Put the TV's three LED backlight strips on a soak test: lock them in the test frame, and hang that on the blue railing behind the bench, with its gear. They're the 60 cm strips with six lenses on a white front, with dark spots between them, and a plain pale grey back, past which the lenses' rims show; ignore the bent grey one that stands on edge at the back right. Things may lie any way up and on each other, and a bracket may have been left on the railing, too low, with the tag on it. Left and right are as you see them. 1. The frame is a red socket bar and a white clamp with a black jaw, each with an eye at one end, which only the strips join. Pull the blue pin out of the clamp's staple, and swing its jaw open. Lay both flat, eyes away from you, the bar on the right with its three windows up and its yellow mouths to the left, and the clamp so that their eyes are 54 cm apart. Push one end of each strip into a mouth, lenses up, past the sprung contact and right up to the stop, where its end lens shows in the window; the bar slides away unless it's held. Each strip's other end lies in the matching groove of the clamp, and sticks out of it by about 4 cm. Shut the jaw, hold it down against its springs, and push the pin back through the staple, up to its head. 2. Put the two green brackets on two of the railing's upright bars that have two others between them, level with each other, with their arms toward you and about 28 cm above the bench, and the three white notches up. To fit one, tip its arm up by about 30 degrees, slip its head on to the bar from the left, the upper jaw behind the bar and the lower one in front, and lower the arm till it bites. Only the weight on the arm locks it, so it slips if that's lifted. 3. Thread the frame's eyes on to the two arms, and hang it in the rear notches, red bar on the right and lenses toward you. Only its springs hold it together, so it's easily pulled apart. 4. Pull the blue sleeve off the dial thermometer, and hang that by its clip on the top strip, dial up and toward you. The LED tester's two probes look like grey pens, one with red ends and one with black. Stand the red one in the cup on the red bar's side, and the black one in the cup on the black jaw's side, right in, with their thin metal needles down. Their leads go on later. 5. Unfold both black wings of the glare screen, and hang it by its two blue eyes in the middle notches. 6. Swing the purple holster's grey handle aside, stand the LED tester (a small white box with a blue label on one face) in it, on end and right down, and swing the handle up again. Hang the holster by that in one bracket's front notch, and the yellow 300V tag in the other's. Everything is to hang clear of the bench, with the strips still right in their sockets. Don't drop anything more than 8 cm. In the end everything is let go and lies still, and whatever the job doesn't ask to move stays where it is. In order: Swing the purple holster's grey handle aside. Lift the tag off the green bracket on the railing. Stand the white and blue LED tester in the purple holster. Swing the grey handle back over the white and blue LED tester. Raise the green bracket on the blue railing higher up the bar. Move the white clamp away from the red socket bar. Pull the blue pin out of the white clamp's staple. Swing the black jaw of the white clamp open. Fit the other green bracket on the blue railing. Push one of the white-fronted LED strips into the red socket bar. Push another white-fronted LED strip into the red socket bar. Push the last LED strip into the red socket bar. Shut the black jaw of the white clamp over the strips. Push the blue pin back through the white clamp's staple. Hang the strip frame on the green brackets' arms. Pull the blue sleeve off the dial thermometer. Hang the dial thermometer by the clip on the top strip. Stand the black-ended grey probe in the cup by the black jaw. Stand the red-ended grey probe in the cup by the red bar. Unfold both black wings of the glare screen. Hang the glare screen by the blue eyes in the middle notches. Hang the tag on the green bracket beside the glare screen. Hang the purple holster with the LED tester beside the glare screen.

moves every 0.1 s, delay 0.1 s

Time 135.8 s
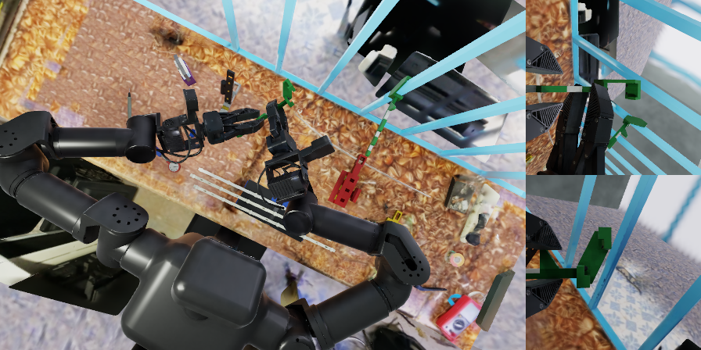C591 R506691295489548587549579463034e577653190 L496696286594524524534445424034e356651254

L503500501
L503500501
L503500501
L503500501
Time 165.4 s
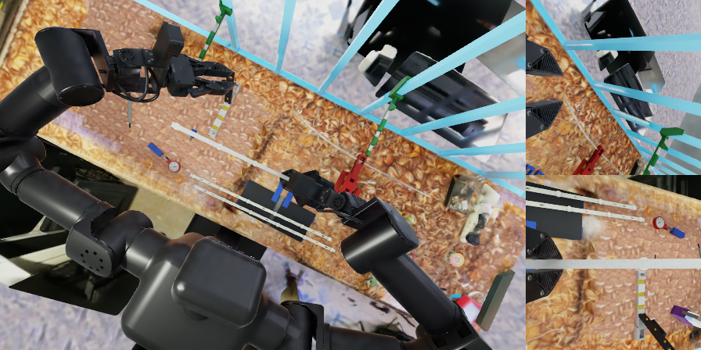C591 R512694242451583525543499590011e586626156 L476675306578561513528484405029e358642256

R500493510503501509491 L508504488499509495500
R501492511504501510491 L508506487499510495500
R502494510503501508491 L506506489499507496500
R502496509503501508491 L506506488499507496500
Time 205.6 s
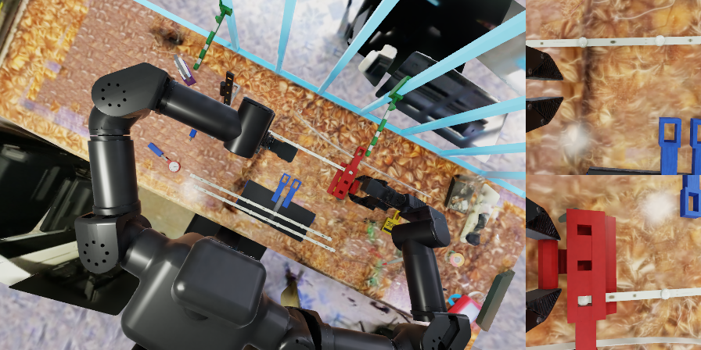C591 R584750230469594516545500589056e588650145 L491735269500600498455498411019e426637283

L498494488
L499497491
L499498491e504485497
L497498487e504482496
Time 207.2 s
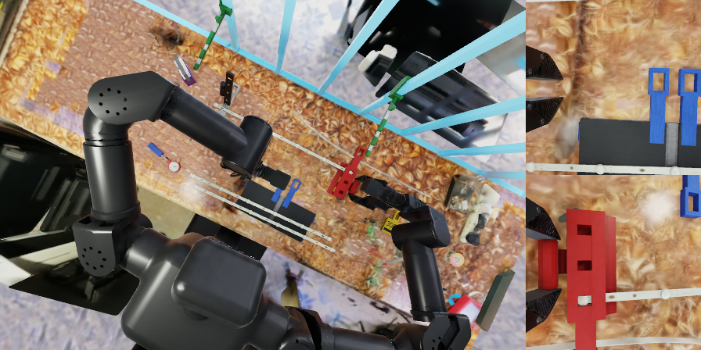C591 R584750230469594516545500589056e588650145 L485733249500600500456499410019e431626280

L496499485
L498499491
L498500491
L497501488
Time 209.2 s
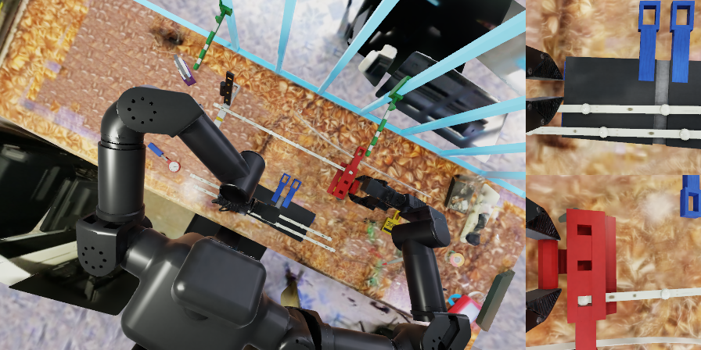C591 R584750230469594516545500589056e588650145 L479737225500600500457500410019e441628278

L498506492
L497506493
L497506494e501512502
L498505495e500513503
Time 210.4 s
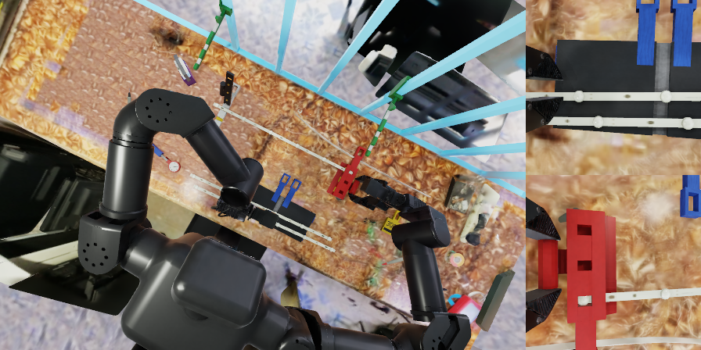C591 R584750230469594516545500589056e588650145 L477742221500600500457500410019e443635278

L500501497
L500501498
L500502498
L500502498
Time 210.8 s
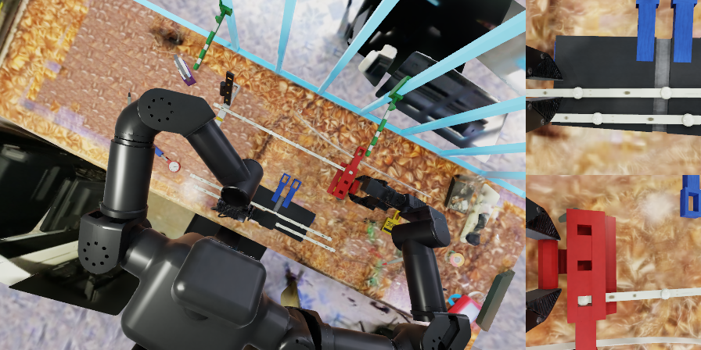C591 R584750230469594516545500589056e588650145 L477743220500600500457500410019e443638279

L500502498e498509502
L500502498e498510502
L499502496
L499501497
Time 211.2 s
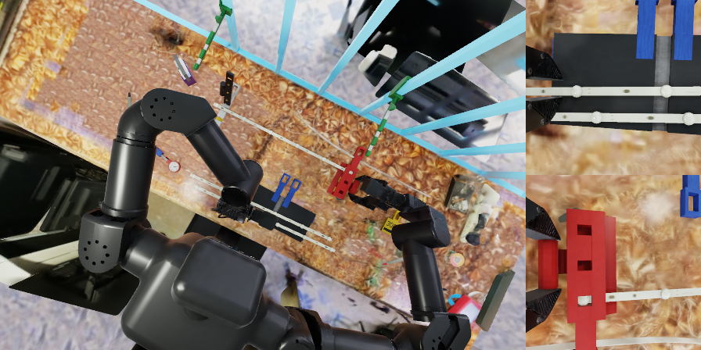C591 R584750230469594516545500589056e588650145 L477744219500600500457500410019e443640279

L500501498
L500501498
hold
Le497505501
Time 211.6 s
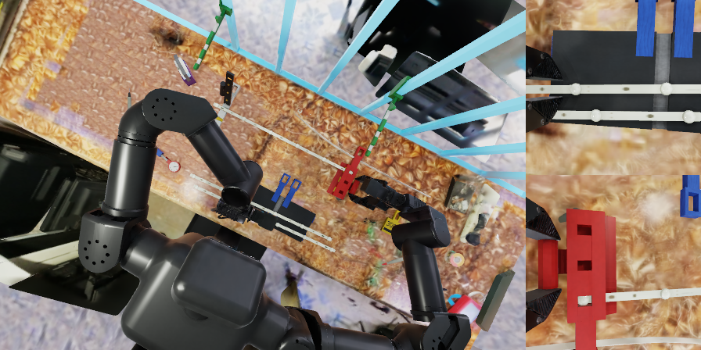C591 R584750230469594516545500589056e588650145 L477744219499600500457500410019e443641279

Le497505501
hold
hold
hold
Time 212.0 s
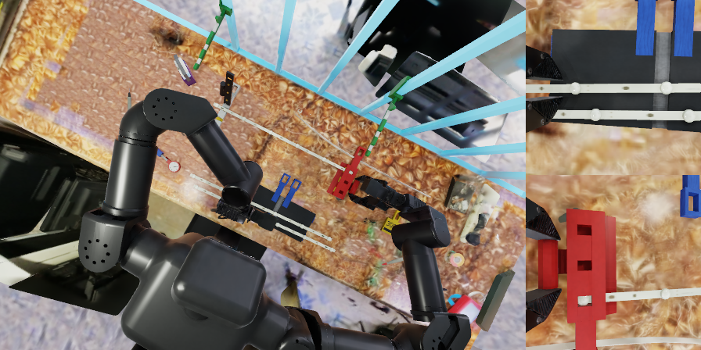C591 R584750230469594516545500589056e588650145 L477744219500600500457500410019e443642279

hold
L500501500500499500500
L500502500
L500503500
L500503500
L500503499
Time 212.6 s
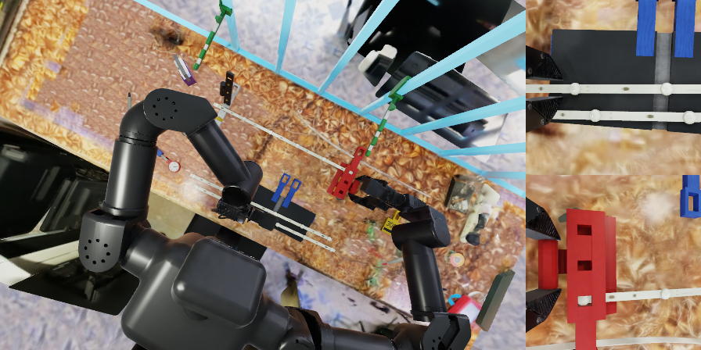C591 R584750230469594516545500589056e588650145 L477745219500600500457500410019e443643279

L501503499e497509501
L501503500e497510501
L500502498
L500502499
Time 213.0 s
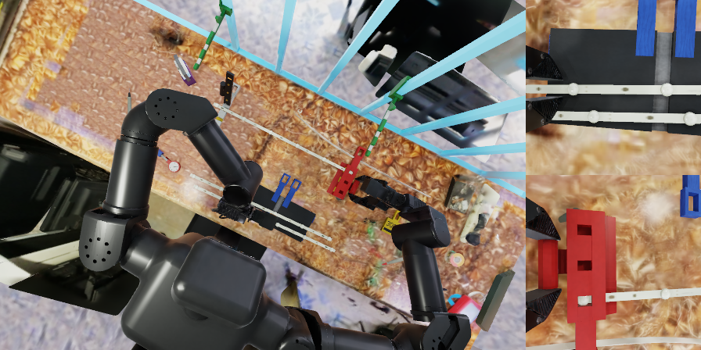C591 R584750230469594516545500589056e588650145 L477746218499600500458500409019e443645279

L500502500
L500503500
L500503500
L500503500
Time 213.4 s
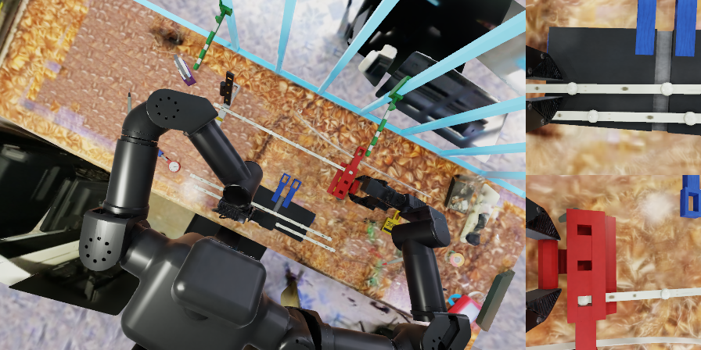C591 R584750230469594516545500589056e588650145 L477747218500600500458500409019e442647279

L500503500e497508501
L500503500e496509501
L500503498
L500503499
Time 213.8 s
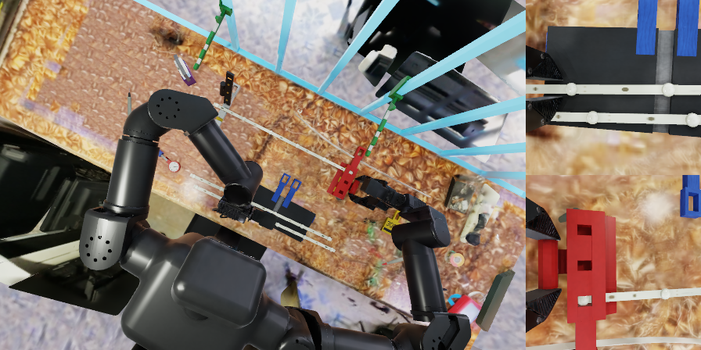C591 R584750230469594516545500589056e588650145 L477748218499600500458500409019e442648279

L500502500
L500500500
hold
L500499500
L499498500
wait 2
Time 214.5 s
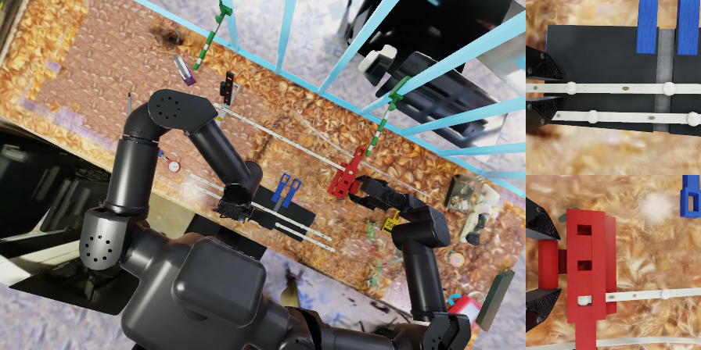C591 R584750230469594516545500589056e588650145 L477747218499600500458500409020e442649279

hold
L501500500500500500480
L501500500500500500480
L501500500500500500488
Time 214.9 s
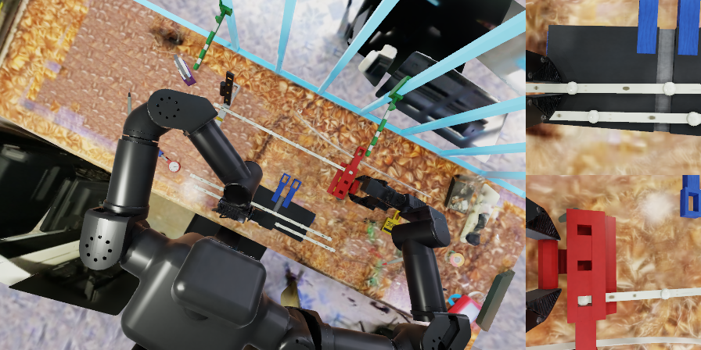C591 R584750230469594516545500589056e588650145 L477747218499600500458500409011e442648280

L500500500500500500490
L500500500500500500490
L500500500500500500490
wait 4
L501484512
L502467524
L506472527
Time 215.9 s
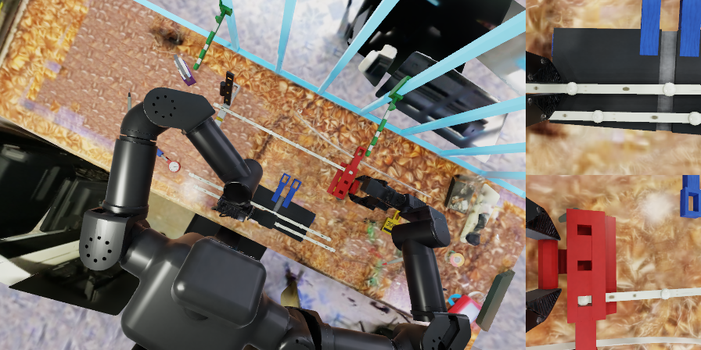C591 R584750230469594516545500589056e588650145 L476744221498600499457498410010e440646280

L506486521
L502494516
L502494515
L502494515
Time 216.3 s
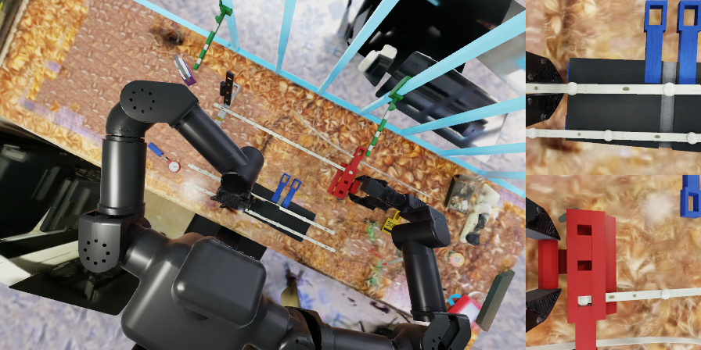C591 R584750230469594516545500589056e588650145 L478737229499600500457499410010e434640282

L503494516501501500490
L503494516
L502497510
L502498510
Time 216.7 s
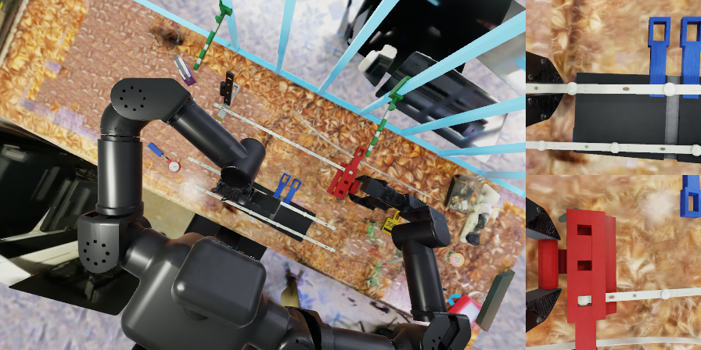C591 R584750230469594516545500589056e588650145 L478735234499600500456500410010e432639282

L501498512
L502497515
L501497515
L502498515
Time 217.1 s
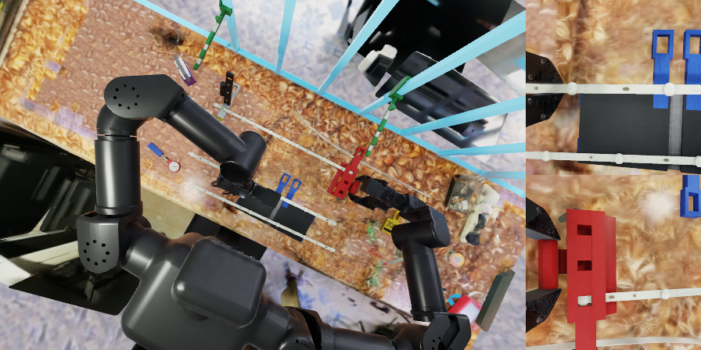C591 R584750230469594516545500589056e588650145 L479734239499600501456500410010e430639282

L502498515
L501498515e495490500
L501499509e498486499
L501498512
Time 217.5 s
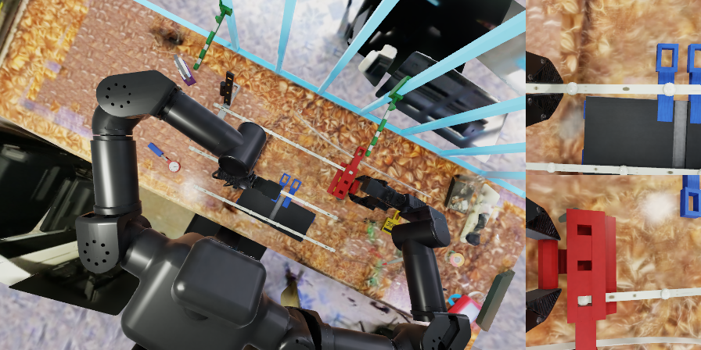C591 R584750230469594516545500589056e588650145 L480734244499600500457500410010e427638283

L500499514
L501499516
L501499515e497492499
L501500514500500501490e498488499
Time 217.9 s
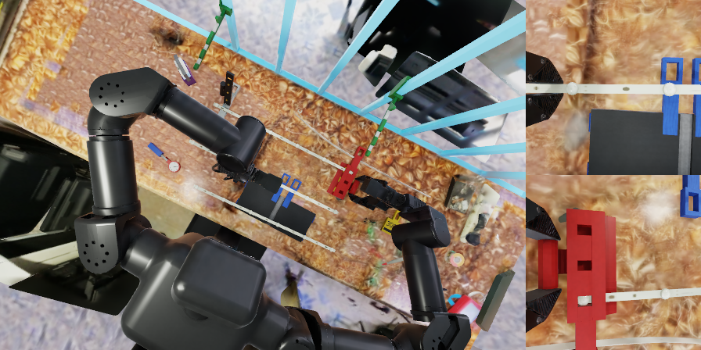C591 R584750230469594516545500589056e588650145 L480733249499600500456500410010e425636283

L501498517
L501499517
L501499510
L500501509e498488498
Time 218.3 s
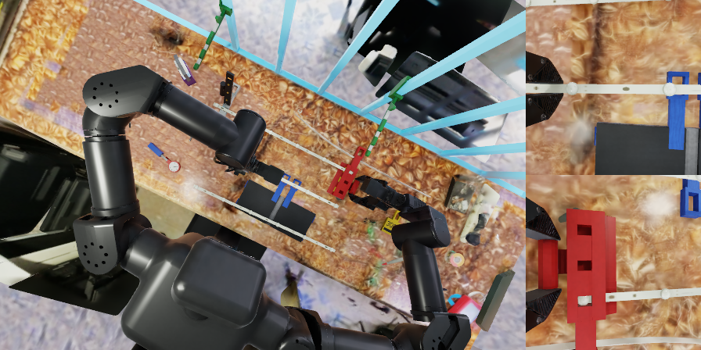C591 R584750230469594516545500589056e588650145 L480733255498600501456500410010e424633283

L500502512e498485497
L500500518
L501500516
L501501516
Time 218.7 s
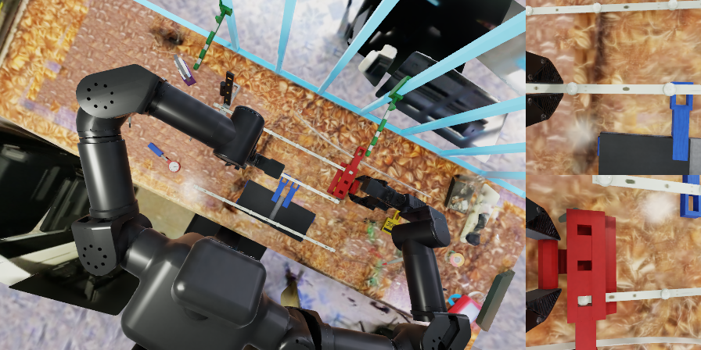C591 R584750230469594516545500589056e588650145 L481733259498600501456500410010e423630282

L501502515500500500490e498490498
L500502515e499488497
L499499512
L500501510
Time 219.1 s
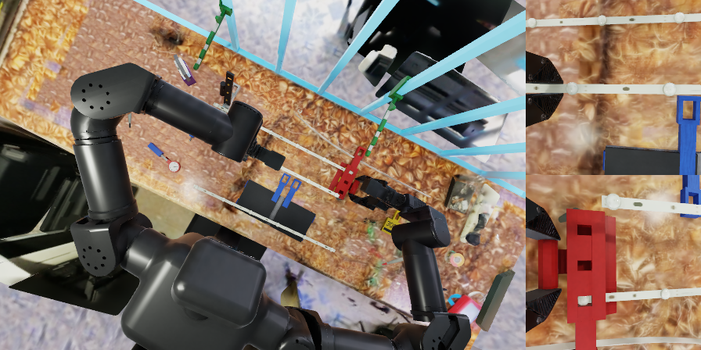C591 R584750230469594516545500589056e588650145 L481734265498600500456500410010e422628282

L501504512
L501505515500500501490
L500505514e501496499
L500505514e500495499
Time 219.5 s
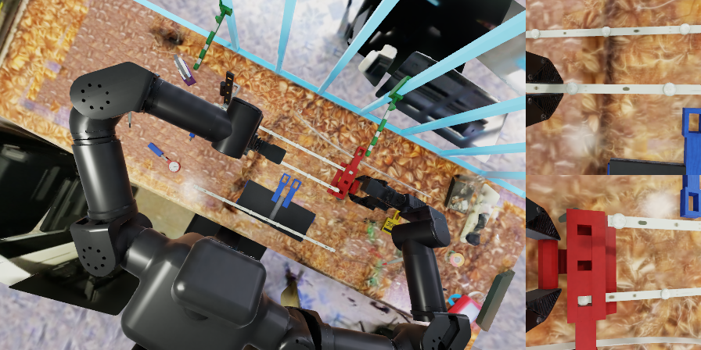C591 R584750230469594516545500589056e588650145 L482735270498600500455499411010e421628282

L500504515
L501504513
L500503509
L500505507
